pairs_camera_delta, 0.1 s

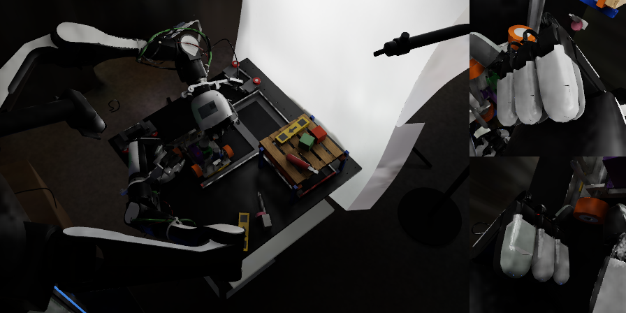R -160 -5 1296, 53 -4 85, 58 74 -33, 32, tips 36 100 70, 38 43 76, 23 74 6, 39 72 -7, 54 70 -20. L -42 -75 1335, -18 57 80, 36 80 -48, 0, tips 37 -87 69, 35 -60 71, 19 -74 13, 34 -73 -1, 48 -73 -14. Camera 1142, 0 -51 -86

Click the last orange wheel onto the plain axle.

R: position x=+6 y=-1 z=+0 rotation rx=+4.4 ry=-1.7 rz=+1.1 grip=-24 index index_x=+0 index_y=+0 index_z=+0 | L: position x=-2 y=+0 z=+2 rotation rx=+0.5 ry=-0.5 rz=-0.3 thumb thumb_x=+0 thumb_y=+0 thumb_z=+0 ring ring_x=+0 ring_y=+0 ring_z=+0
